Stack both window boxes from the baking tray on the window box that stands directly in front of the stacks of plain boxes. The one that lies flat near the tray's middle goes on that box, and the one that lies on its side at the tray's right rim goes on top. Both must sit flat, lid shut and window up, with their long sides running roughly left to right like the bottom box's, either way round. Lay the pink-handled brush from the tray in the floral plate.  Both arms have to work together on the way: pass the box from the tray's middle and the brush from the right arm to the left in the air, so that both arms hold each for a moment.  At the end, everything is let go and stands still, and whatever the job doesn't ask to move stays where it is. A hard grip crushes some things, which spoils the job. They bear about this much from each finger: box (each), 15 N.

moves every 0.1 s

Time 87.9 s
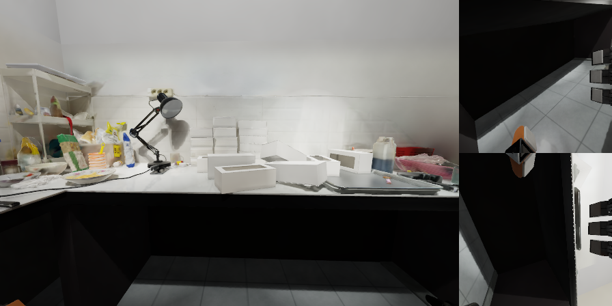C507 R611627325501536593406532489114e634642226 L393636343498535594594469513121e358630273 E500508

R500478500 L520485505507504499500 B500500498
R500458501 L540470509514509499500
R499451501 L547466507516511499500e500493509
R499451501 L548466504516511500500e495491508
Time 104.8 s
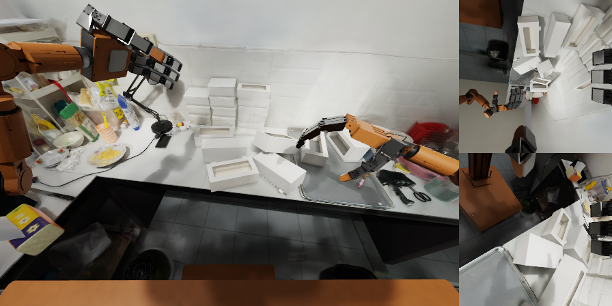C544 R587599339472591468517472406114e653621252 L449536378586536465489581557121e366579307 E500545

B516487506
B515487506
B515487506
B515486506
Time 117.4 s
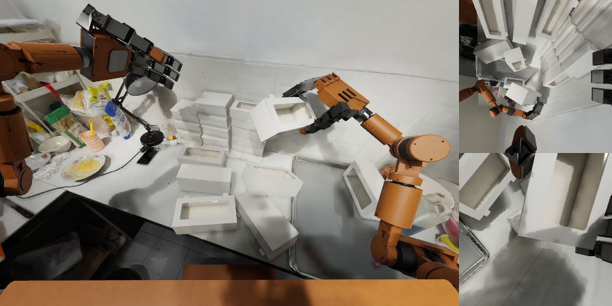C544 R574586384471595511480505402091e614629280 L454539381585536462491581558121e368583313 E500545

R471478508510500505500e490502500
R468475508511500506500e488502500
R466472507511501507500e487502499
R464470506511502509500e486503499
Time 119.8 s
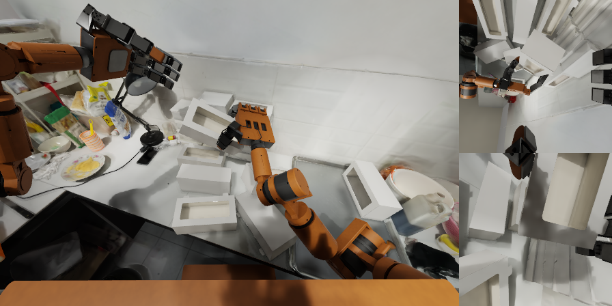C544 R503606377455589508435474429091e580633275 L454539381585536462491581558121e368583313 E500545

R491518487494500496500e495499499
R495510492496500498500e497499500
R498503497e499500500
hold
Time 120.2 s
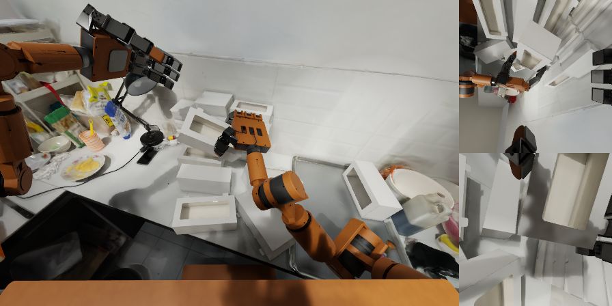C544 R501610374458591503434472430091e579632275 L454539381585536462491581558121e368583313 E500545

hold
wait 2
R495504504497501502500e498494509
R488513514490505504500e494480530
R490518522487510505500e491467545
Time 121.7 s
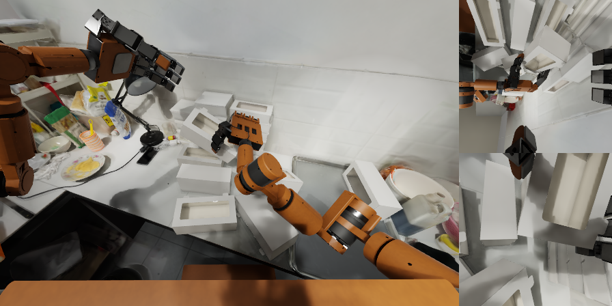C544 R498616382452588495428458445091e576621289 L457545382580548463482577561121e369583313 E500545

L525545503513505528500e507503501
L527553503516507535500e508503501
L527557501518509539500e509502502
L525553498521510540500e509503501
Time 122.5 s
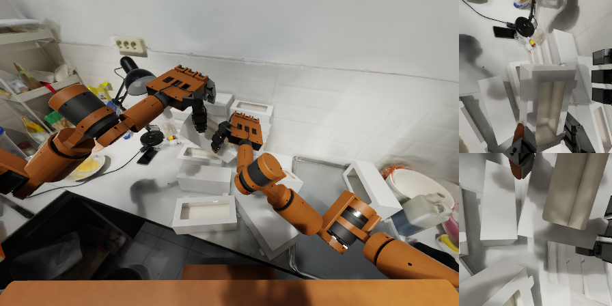C544 R498616382452588495428458445091e576621289 L476584380487599502463493593121e375585314 E500545

L508510497510505513500e502500500
L503504499503502505500e501500500
hold
hold
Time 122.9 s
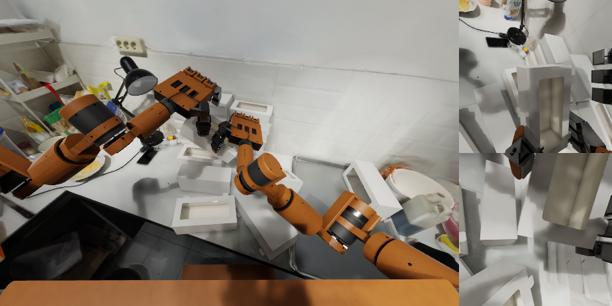C544 R498616382452588495428458445091e576621289 L477585379479597509467484593121e376585314 E500545

hold
hold
R502494496501500502500
R505487492502500503500
R507483492
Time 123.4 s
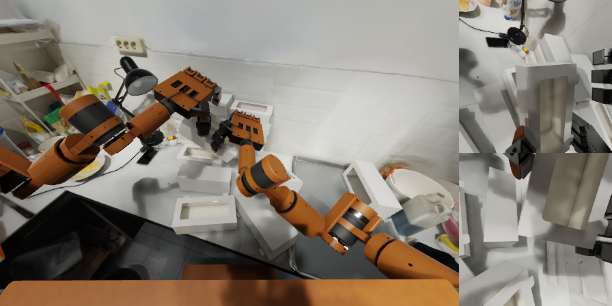C544 R499612379450587496430457443091e577622289 L477585379479597509467484593121e376585314 E500545

R509482493
R509483493
R508485494
R507486494
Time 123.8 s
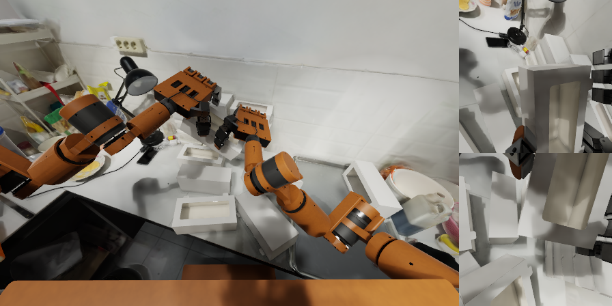C544 R502605376450587496429457443091e578621290 L477585379479597509467484593121e376585314 E500545

R506486494
R506486495
R506487495
R503493497
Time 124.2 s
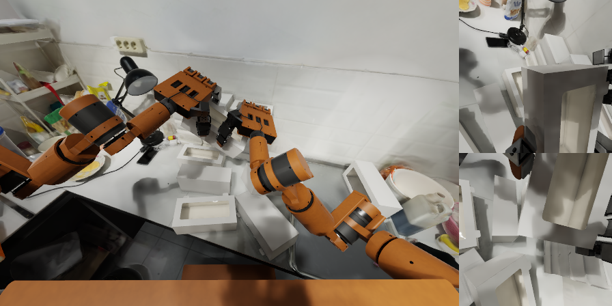C544 R504600374450587496430457443091e578620291 L477585379479597509467484593121e376585314 E500545

R501498500
hold
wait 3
L501499500500500500494
L501498501500500500494
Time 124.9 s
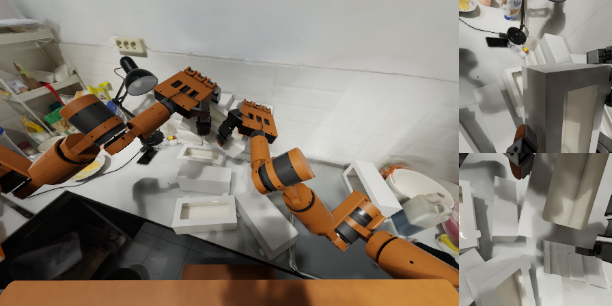C544 R505600374450587497430457443091e578620291 L477585379479597509467484593115e376585314 E500545

L501499501500500500488e504508499
L500499500501500500488e504509499
L500500500500500499495
L500500500500500500491
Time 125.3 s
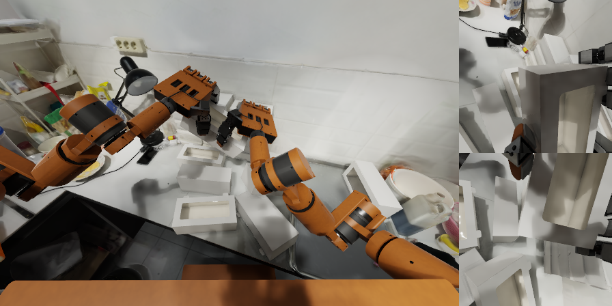C544 R504600374450587496430457443091e578620291 L477585380480597509467484593096e377587314 E500545

hold
hold
hold
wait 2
R500500500500500500525
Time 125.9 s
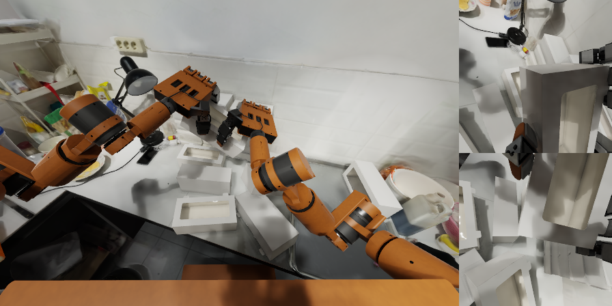C544 R504600374450586496430457443099e578620291 L477585380479597510467484593096e377587314 E500545

R500500500500500500525
R500500500500500500508
hold
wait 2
R498501496
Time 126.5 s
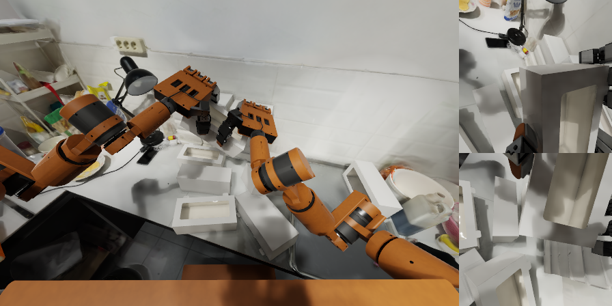C544 R505600374450587496430457443114e578620291 L477585380479597510467484593096e377587314 E500545

R497501492
R508481486
R519460481
R523452481
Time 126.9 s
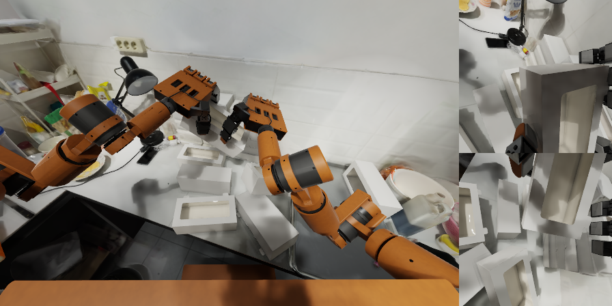C544 R510590368451587496429458444114e577618293 L477585380479597510467484593096e377587314 E500545

R523453481
R515459487500499501475
R508463492500499501475
R503480496500500500505
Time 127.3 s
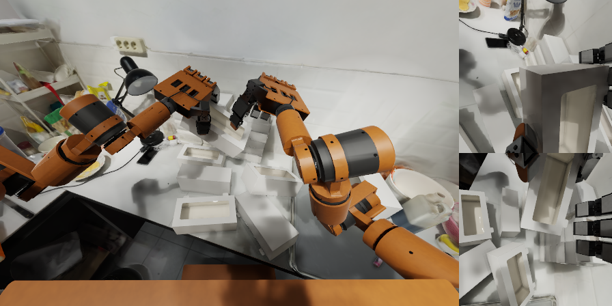C544 R516573363450586496430457443090e574611298 L477585380479597510467484593096e377587314 E500545

R501493499e494499498
Re496503496
hold
hold
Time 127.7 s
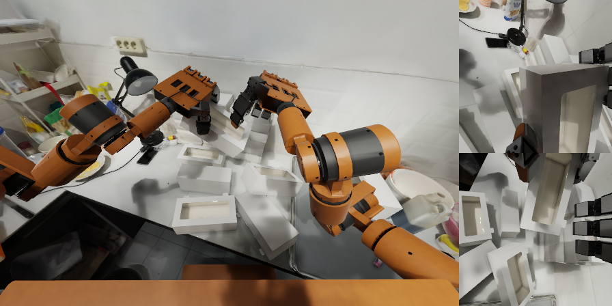C544 R516573362450586496430457444089e572610297 L477585380479597510467484593096e377587314 E500545

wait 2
L498505504498499498500e498504498
L491520514494499493500e491514491
L481538525489498488500e480525482
L469552531485497484500e474530475
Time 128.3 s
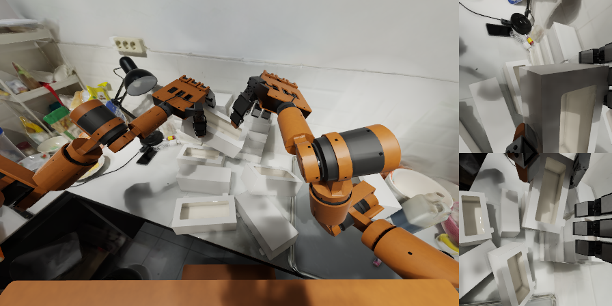C544 R516573362450587496430457444089e572610297 L472596387492600498464499593096e372594309 E500545

L458561532484496481500e469532468
L452562527486495480500e469529465
L450557520489494483500e473524466
L456544513492495487500e479516472
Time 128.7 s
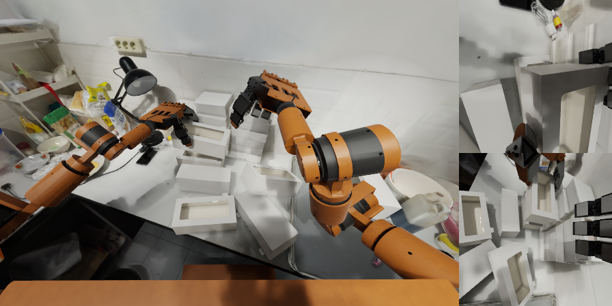C544 R516573362450587496430457443089e572610297 L452620398519596479461527588096e360605296 E500545

L471529507495497492500e487509482
L488512502498498497500e495503493
L498502500
hold
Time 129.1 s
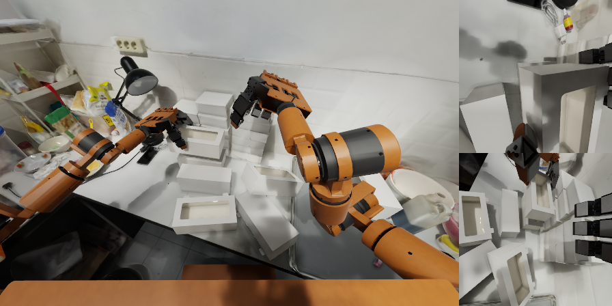C544 R516573362450587496430457444089e572610297 L447625400525594477460532586096e357607292 E500545

hold
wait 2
L499510505e503503500
L499534515e512514498
L499555518e520522495
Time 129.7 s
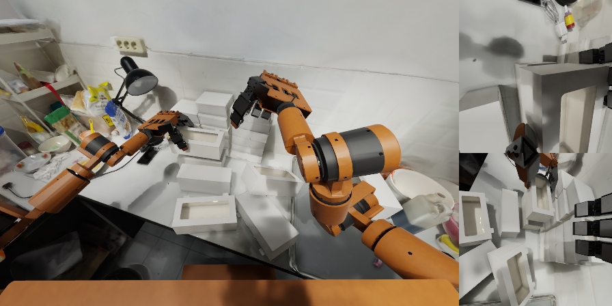C544 R516573362450587496430457444089e572610297 L447634404525594477460532586096e360609292 E500545

L500548510e516518494
L500523503e507508497
L501504501
hold
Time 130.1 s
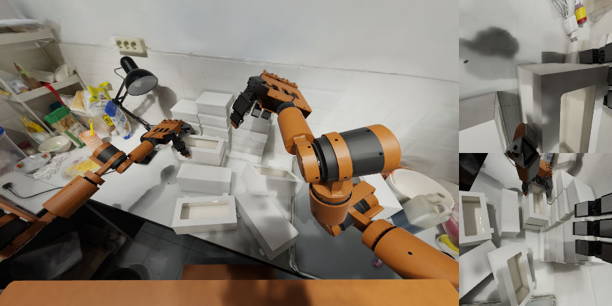C544 R516573362450587496430457444089e572610297 L447643405525594476460532586096e363614290 E500545

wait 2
L500501500
L500502500
L500502500
L500503500
L500503500
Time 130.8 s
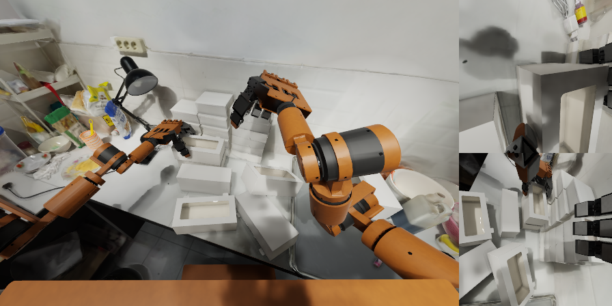C544 R516573362450587496430457444089e572610297 L447644405525594476460532586096e364614290 E500545

L500502500
L500502500
L500503500
L500503500
